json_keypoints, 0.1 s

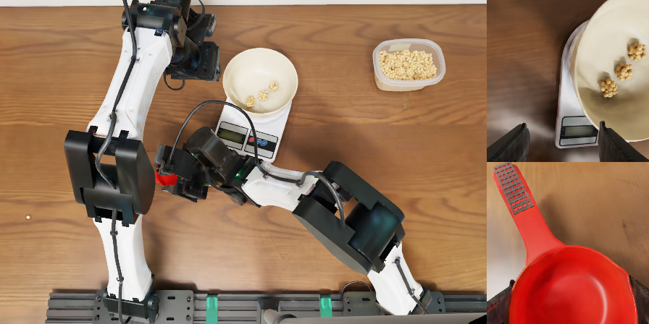R 280 212 43, 14 77 -62, 99 -15 3, 64. L 467 128 162, 20 -31 -93, -21 -94 27, 45. Camera 22 43 905, 32 1 -95, 1 -100 -1
{"right": {"points": [262.9, 119.4, 117.9, 238.1, 218.1, 41.7, 320.9, 205.2, 44.2]}, "left": {"points": [443.2, 165.9, 273.0, 460.5, 97.9, 170.5, 474.0, 158.5, 152.9]}}

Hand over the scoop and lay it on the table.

{"right": {"points": [255.1, 115.4, 100.1, 230.6, 211.3, 21.5, 308.8, 198.6, 21.5]}, "left": {"points": [451.1, 155.0, 270.8, 471.8, 91.0, 166.2, 480.1, 153.6, 149.9]}}
